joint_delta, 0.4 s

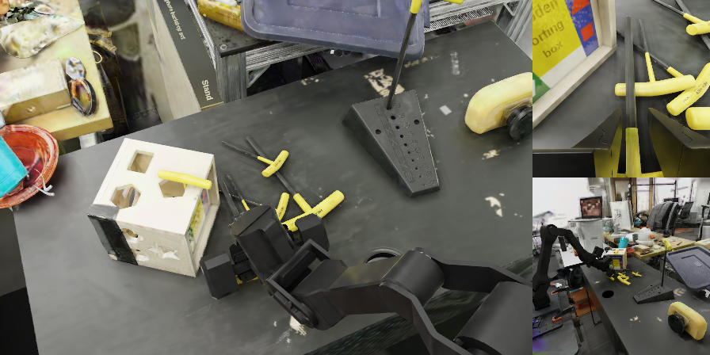R joints 20 117 52 22 15 14, 456 121 32, 75 0 -66, -1 -100 -1, 20. Camera 95 264 783, 51 -24 -83, -42 -91 0

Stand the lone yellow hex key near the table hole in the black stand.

R498521513510498498501
